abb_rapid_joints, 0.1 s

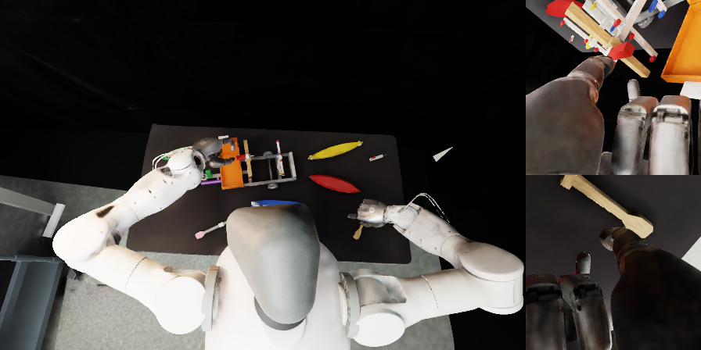R joints 145 -72 -98 101 -131 -34 24, 283 -346 43, 1 1 -100, -57 -82 -2, 24, tips -42 -81 193, -39 -115 197, -20 -80 98, 0 -81 92, 18 -88 81. L joints 105 -70 -23 111 -66 0 -16, 472 172 237, 8 -55 -83, 99 12 2, 28, tips -42 78 190, -40 119 196, -16 79 100, 3 80 94, 21 85 83. Camera 67 45 1156, 34 1 -94, 4 -100 0
T_ROB_R: MoveAbsJ [144.6,-71.5,-98.3,101.3,-131.0,-34.1,24.1], vmax, fine, tool0;
T_ROB_R: g_MoveTo 24.0;
T_ROB_R: Set_thumb [-42.4,-81.0,192.7];
T_ROB_R: Set_index [-38.7,-114.6,196.5];
T_ROB_R: Set_middle [-20.5,-79.6,98.2];
T_ROB_R: Set_ring [-0.2,-80.7,92.5];
T_ROB_R: Set_little [18.2,-88.2,80.8];
T_ROB_L: MoveAbsJ [104.6,-70.2,-23.2,110.7,-66.2,-0.3,-16.0], vmax, fine, tool0;
T_ROB_L: g_MoveTo 27.8;
T_ROB_L: Set_thumb [-41.8,78.5,190.5];
T_ROB_L: Set_index [-40.1,119.5,196.3];
T_ROB_L: Set_middle [-16.1,79.3,100.4];
T_ROB_L: Set_ring [3.0,79.5,93.8];
T_ROB_L: Set_little [21.4,84.9,82.7];

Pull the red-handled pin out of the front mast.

T_ROB_R: MoveAbsJ [144.2,-65.9,-103.3,100.1,-126.6,-37.8,23.0], vmax, fine, tool0;
T_ROB_R: g_MoveTo 22.8;
T_ROB_L: g_MoveTo 27.0;
